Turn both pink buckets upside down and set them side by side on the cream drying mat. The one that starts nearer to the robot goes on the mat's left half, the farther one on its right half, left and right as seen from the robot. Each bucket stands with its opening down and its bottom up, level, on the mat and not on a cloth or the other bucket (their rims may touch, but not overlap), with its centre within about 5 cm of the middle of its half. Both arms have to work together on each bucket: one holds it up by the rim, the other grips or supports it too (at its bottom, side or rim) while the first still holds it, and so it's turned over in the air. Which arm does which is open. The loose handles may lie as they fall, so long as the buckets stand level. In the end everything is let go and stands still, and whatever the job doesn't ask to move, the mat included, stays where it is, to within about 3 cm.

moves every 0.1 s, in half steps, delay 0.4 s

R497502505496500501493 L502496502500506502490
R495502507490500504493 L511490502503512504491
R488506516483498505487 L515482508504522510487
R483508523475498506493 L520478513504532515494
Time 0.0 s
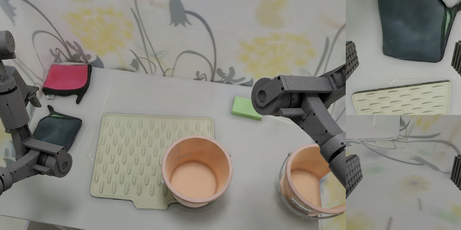C560 R604619352512586550507449586080e557608322 L395697358498600503515498599083e414675320

R474510530468494505489 L525468518507542521488
R470512539464492506493 L529460520510550527492
R461516547460488502488 L536454523510558535488
R455516550460482500493 L541452526510562541493
R451518550465480499488 L543450528511562545488
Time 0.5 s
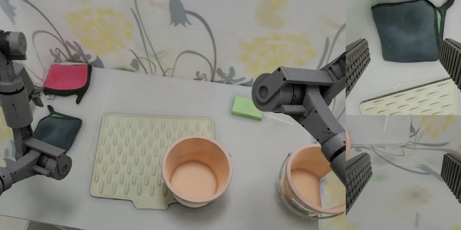C560 R599621358506594534506465594064e556603322 L397692361487599509539497592063e414674321

R451520548469482499493 L544448525511560547494e492488513
R454522540475486498500 L550450524512558549500e492488515
R459520533481488497500 L552450522512556551500
R467516523487490496500 L557452517512554553500
R476512516491494497500 L559454515513552557500
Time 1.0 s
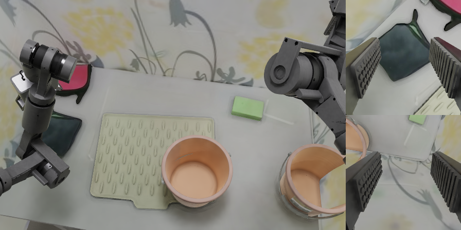C560 R585627372503600502492498600043e558592321 L407679368462587532580514558044e414672322

R485508510 L564456510515550558500
R493504505 L570458505517550558500
L575460498519548558500
R504500501 L578462492521546559500
R506498501 L582464483525544559500
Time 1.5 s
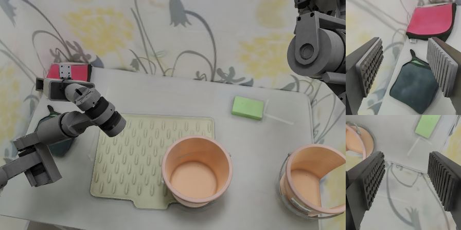C560 R575632378505600492484509598043e561581320 L421667373447557564582554519044e412669325

R508498499 L583466477529542556500
R508498499 L586470466533542556500
R506500499 L589474458537544553500
R504500499 L589478450540544548500e497498505
L586480444542544546500e493496505
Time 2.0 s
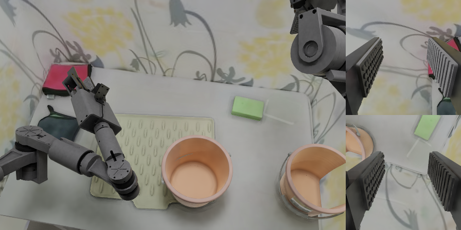C560 R574632378505600492484509598043e562580320 L442657371461513591546588507044e412666327

L574488444538542538500
L564488445535540531500
L551490453530532522500
L541494463525526514500
L528496473518518509500e493494507
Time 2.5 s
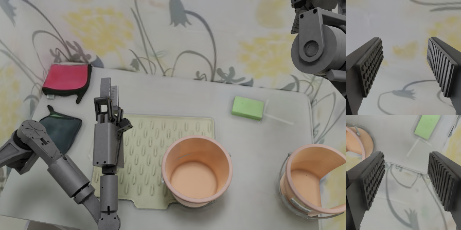C560 R575632378505600492484509598043e562580320 L464652358503469595511594531044e412664330

L519496481511512506500e493498505
L507498491504506501500
hold
hold
hold
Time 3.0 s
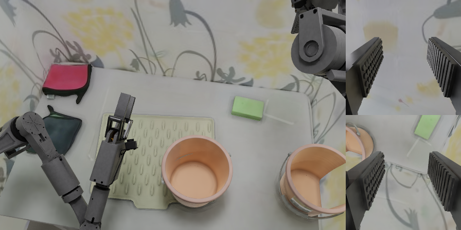C560 R575631378505600492484509598043e562580320 L474650349528453583507588547044e411661333

hold
R499500504e504492499
R494502513502500498500e506482497
R485504523505500495500e503476493
R476508528507502495500e505468491
R468512531508504497500e513458490
R462514528508504499500e516454487
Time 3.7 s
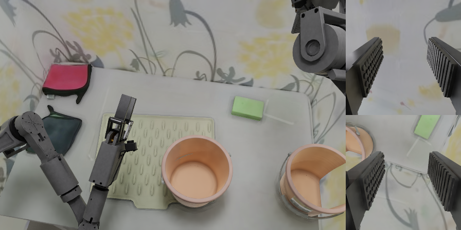C560 R575632380506600492485508598043e562578320 L474650349529452583507587548044e410661333

R461518520506506501500e514456488
R455524511507506503500e514456486
R464526504506508501500e513450482
R477522494504508499500e507462483
R474522492502508502500e508472487
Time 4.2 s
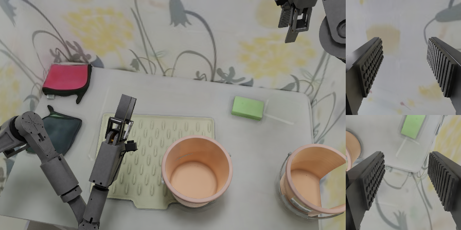C560 R566636387507600500489501599043e564568317 L474650349529452583507587548044e411661333

R478518489501506504500e506476489
R487510492e505482491
R497502496e503490495
hold
hold
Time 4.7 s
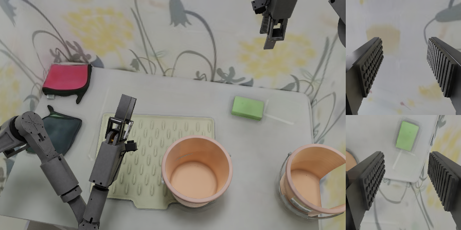C560 R557642387505600503495497600043e567560313 L474650349529452583507587548044e411661333

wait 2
R492504503504504501500 L507500495505504503500
R488508504506506501500 L514498488509510505500
R481516505511508502500 L524498474518520509500
R471522511515510506500 L533498462524528512500
R463528510520510511500 L541502449533540515500
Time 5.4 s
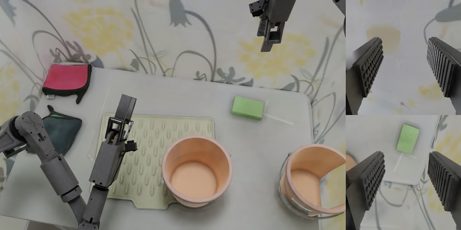C560 R556643387505600504497496600043e568557312 L474650348530452582507587549044e410660334

R460536514525512514500 L545504440539550516500
R457542511525510520500 L539514437539560516500
R453544509528506522500 L532522436537566516500
R456542505530500522500 L520538446531570517500
R456542503530494524500 L510550458523572521500
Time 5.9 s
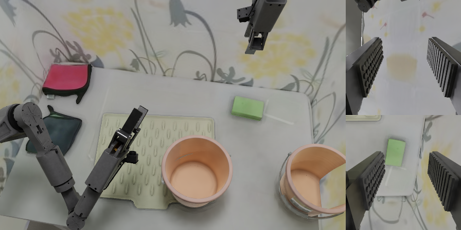C560 R547650391497598521508480598043e569549307 L484650337558439554517574565044e410652340

R461538498530488522500 L495560479510572525500
R467536497529484520500 L487566492501570530500
R470532492533478517500 L481572505492564538500e494466515
R474532490534474513500 L478574516486562543500e497480509
R477530481536472511500 L477576524483554547500
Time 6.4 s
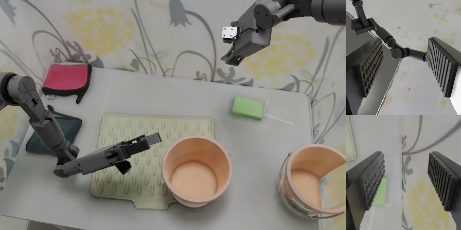C560 R534660394475585547514455588043e571543303 L488662323584446491549567556044e411638348

R478528477540470510500 L480578525480548552500
R484528464541468506500 L483574523482540551500
R485526458545466503500 L489570520486532551500
R491522445549466504500 L492558515488524542500
R498520436552468506500 L496548513491518534500
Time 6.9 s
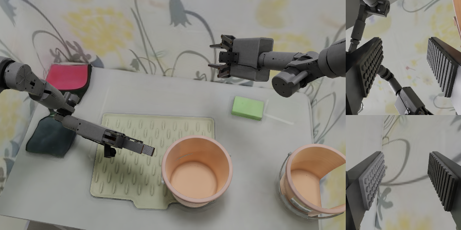C560 R526665393451558565502427568043e572551309 L482682327583476450536592516044e412632350

R505514426548474509500 L499534506494512523500
R510506423544478511500 L501524504496506515500
R511502427534480513500 L500512502499502508500
R514502435526482512500
R511500452518488509500
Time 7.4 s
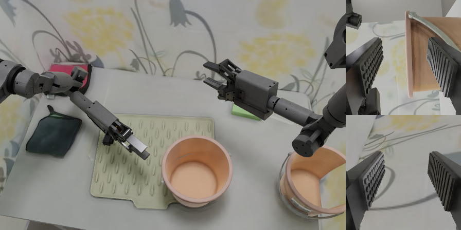C560 R523667378428522566492403523043e578574321 L481696331575498434503600501044e415635349

R509500464509492509500
R503500483505496503500
hold
hold
hold
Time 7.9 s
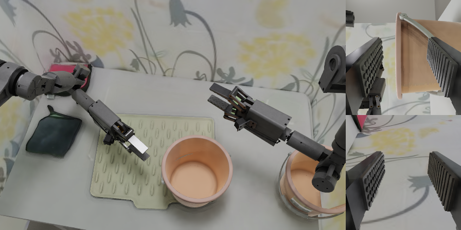C560 R525666362418500557501400500043e587594326 L481697331575501434500600500044e416636348

hold
L507498503
L513498504500496500500
L526496510500490500493
L539492514500486500493
L545490513500486500489
L548488511500486500500
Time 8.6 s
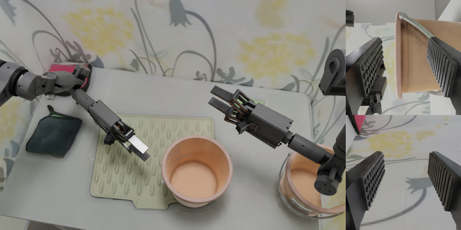C560 R525666362418499557500400500043e588596327 L482697332575501434499600501044e417635348

L543490505500488498495
L536494498500492498500
L525498494
L519498491
L513500494
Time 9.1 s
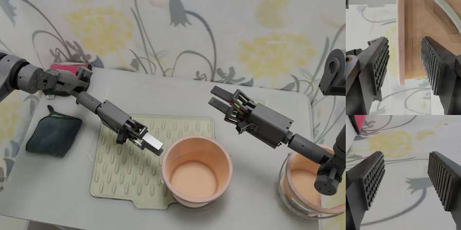C560 R525666362418499557500400500043e588596327 L493695335583501445500600501032e419631349

L509500494
L504500497
hold
hold
hold
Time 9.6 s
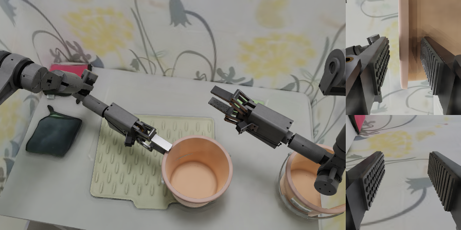C560 R525666362418499557500400500043e588596327 L498695333584501446500600501031e422629348

L500500500498500500469
L500500500498500500469
L500500500500500500480
L500500500500500500492
L500500500500500500492
L500500500500500500492
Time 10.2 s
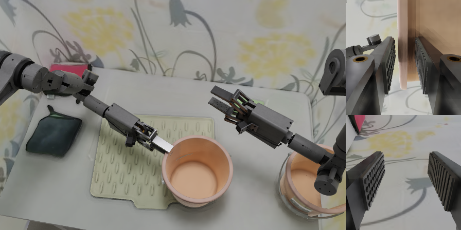C560 R525666362418499557500400500043e588596327 L498695333584500446500600500009e422629348

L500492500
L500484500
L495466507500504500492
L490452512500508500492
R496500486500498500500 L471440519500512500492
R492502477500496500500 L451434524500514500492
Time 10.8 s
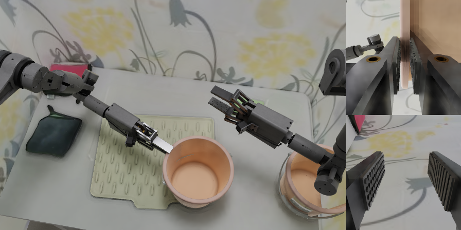C560 R525666362418499557500400500043e588596327 L498694333584501446499600500009e422627349

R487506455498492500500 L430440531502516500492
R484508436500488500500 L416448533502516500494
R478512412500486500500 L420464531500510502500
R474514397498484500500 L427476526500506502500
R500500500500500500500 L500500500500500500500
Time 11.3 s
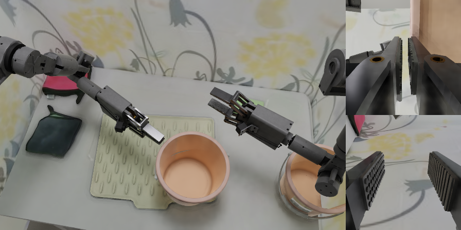C560 R524666358416499555500400499043e587596327 L488679338577500436500600500000e419619352

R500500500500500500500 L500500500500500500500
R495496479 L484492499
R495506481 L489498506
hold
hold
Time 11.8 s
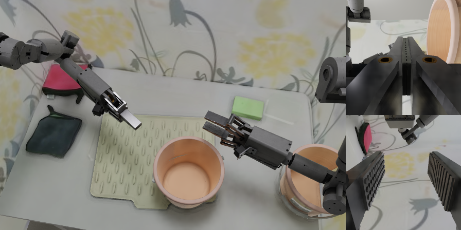C560 R521667345413499549500400497043e587600327 L477674341573500432500600500000e413617354

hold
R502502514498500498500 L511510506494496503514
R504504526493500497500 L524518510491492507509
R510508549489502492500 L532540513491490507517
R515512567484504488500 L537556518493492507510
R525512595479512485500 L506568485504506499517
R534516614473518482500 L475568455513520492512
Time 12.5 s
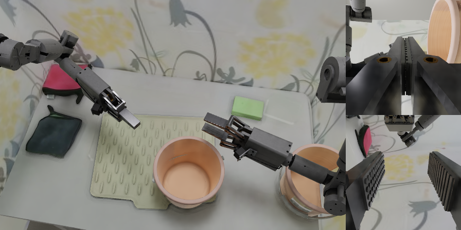C560 R520669344412501547499400502043e588597326 L477675343575500434497600497008e413620353

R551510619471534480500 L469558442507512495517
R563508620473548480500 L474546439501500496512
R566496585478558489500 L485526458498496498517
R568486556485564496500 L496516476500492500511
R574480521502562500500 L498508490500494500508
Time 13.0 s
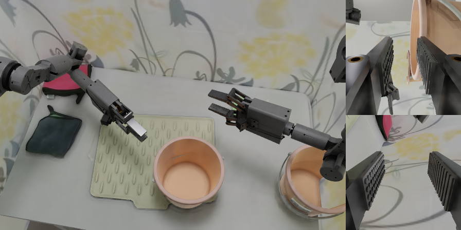C560 R530675371423527558486405527043e586582324 L478691338572502431498600501027e413633350

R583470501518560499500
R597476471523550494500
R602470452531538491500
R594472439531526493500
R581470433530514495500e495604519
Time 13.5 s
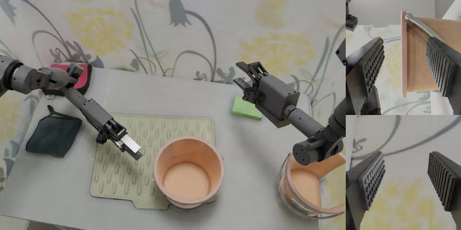C560 R552670385468532589503406535043e580573321 L476695331575501434499600500042e414632350

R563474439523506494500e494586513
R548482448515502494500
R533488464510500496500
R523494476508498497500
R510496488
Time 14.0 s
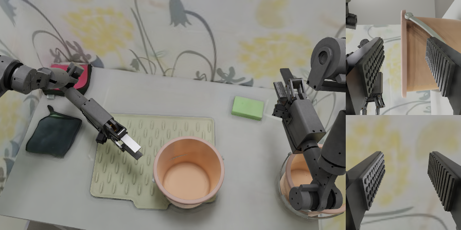C560 R575660370490505599502400505043e578592326 L476695331575501434499600500042e414633350

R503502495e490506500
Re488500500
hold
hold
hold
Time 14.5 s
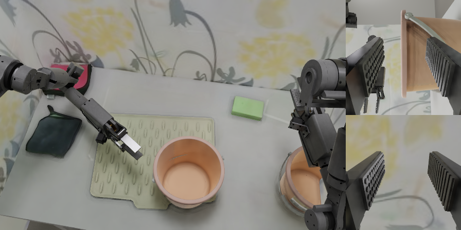C560 R580658365490499599500400499043e579602327 L476695331575501434499600500042e414633350

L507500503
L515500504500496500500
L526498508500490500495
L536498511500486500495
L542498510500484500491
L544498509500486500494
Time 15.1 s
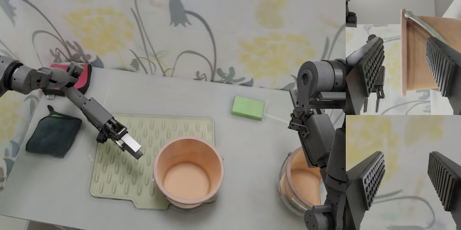C560 R580658365489499599500400499043e578602326 L477695332576501435499600500042e415632350

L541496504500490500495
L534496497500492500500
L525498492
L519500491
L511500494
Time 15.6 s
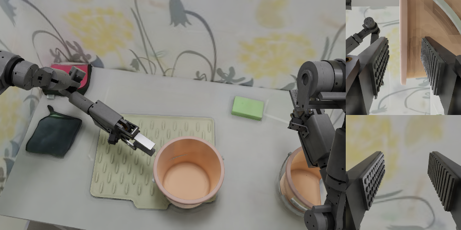C560 R580658365489499599500400499043e578602326 L488695334583501445499600500032e417629350

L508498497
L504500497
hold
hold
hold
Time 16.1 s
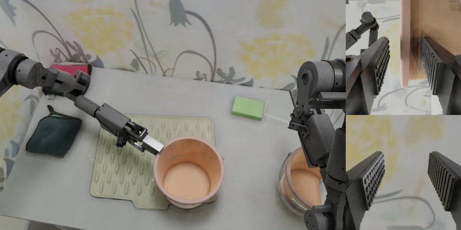C560 R580658365489499599500400499043e578602326 L492695333584501446499600500031e419627350

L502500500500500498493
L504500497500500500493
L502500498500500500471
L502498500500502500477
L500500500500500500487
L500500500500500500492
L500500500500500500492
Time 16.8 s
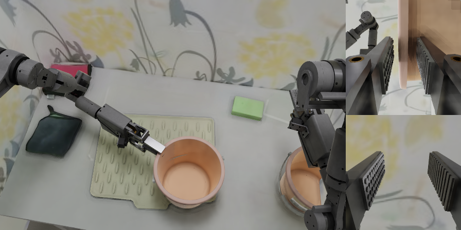C560 R580658365489499599500400499043e578602326 L492695332584501446499600500013e420627350

L500500500500500500492
L500496500
L500492500
L500488500
L500484500
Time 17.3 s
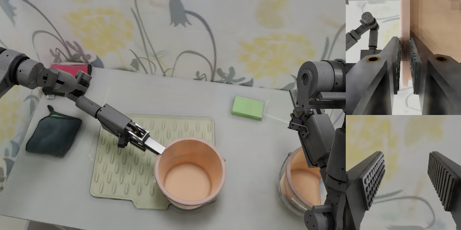C560 R580658365489499599500400499043e578602326 L493695332584501446499600500009e420627350

L500484502
L500488502
L500494500
hold
hold
hold
